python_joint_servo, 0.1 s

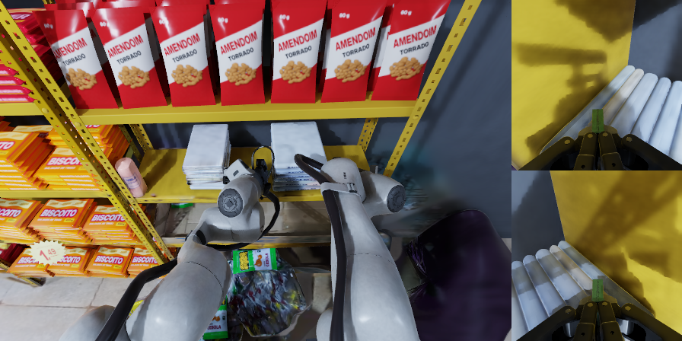R joints -34 -34 28 -148 81 151 23, 536 -330 42, 80 20 -57, -59 5 -80, 0. L joints 47 -24 -87 -127 -42 178 -85, 549 -111 45, 75 -34 -57, 59 -5 81, 0. Camera -62 -47 752, 66 -3 -75, -8 -100 -3
right.servo_j([-0.589, -0.597, 0.491, -2.577, 1.417, 2.642, 0.397])
right.gripper.move(0.000)
left.servo_j([0.822, -0.412, -1.514, -2.220, -0.741, 3.099, -1.480])
left.gripper.move(0.000)

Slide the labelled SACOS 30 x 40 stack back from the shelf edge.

right.servo_j([-0.591, -0.602, 0.492, -2.573, 1.404, 2.639, 0.408])
left.servo_j([0.816, -0.422, -1.506, -2.215, -0.740, 3.089, -1.485])
